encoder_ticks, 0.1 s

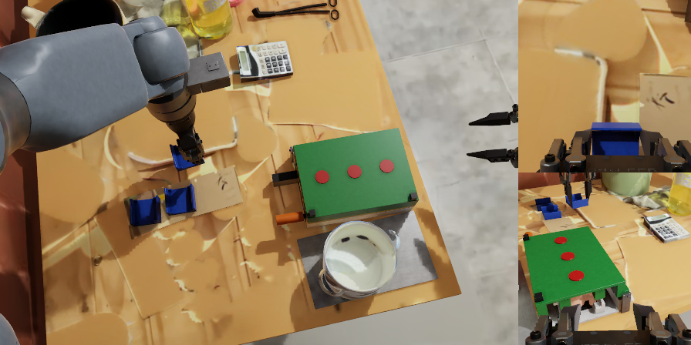R joints -117 -30 51 75 85 25 -67, 493 -288 133, 14 84 -53, 99 -17 0, 51. L joints 109 80 -45 -89 -95 28 38, 506 178 54, 0 0 -100, -95 -33 0, 48. Camera 158 -8 868, 35 8 -93, 3 -100 -7
714,1706,2634,2898,3017,2332,1290,51,3288,2957,1536,1039,966,2362,2477,48

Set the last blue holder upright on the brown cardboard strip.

714,1706,2634,2898,3017,2332,1290,52,3275,2965,1523,1001,963,2360,2455,5
